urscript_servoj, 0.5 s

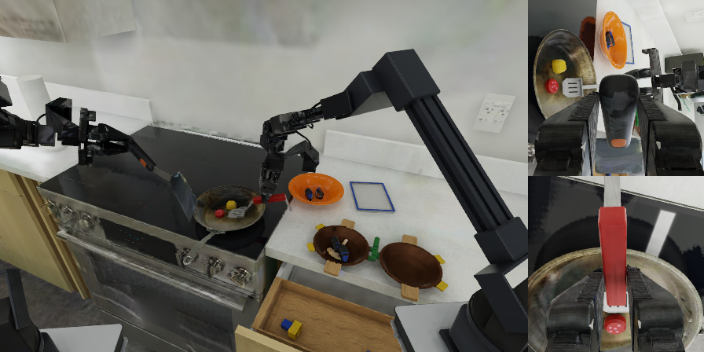R joints 26 50 -23 3 58 126, 488 -40 86, 1 7 -100, -98 22 0, 16. L joints 21 44 -14 -73 83 48, 534 301 239, 33 -89 -30, -15 -37 92, 28. Camera -186 16 596, 84 -6 -54, -8 -100 0
servoj([0.4596, 0.8741, -0.3936, 0.0520, 1.0120, 2.1913]) # right
rq_move(193) # right
servoj([0.3699, 0.7762, -0.2467, -1.2737, 1.4411, 0.8361]) # left
rq_move(148) # left

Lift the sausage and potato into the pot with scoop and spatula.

rq_move(255) # right
servoj([0.3424, 0.8362, -0.3744, -1.3150, 1.5980, 1.1653]) # left
rq_move(255) # left
